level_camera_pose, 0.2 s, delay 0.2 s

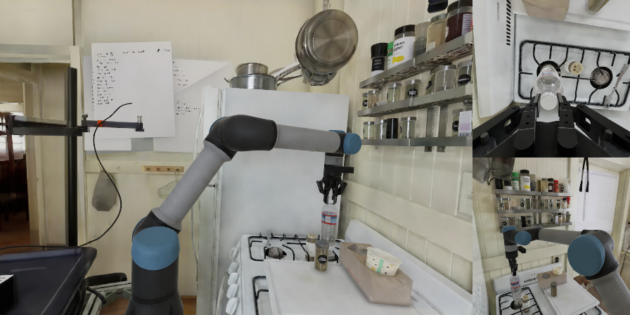R 425 242 993, -2 100 -1, -99 -2 -12, 25. Camera 495, 0 8 100, 100 -5 0
R606560498498600499401498488025

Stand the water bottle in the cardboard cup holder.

R606558498499600500401499488000
